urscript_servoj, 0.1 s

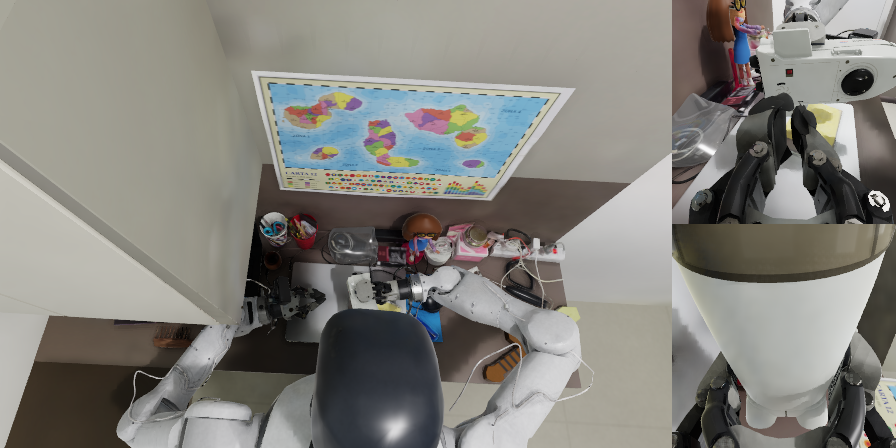R joints 4 -47 -37 -88 -98 32 -51, 348 -17 163, -20 97 -11, 2 12 99, 76. L joints 85 -46 -64 -102 65 -47 23, 337 81 172, 25 -96 8, -97 -25 2, 0. Camera 68 41 1277, 41 1 -91, 6 -100 1
servoj([0.0726, -0.8242, -0.6419, -1.5274, -1.7104, 0.5516, -0.8829]) # right
rq_move(93) # right
servoj([1.4831, -0.8021, -1.1175, -1.7840, 1.1327, -0.8120, 0.4000]) # left
rq_move(255) # left

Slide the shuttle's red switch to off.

servoj([0.0574, -0.8274, -0.6386, -1.5208, -1.7190, 0.5818, -0.8794]) # right
rq_move(179) # right
servoj([1.4190, -0.7837, -1.0482, -1.7609, 1.1321, -0.8015, 0.4274]) # left
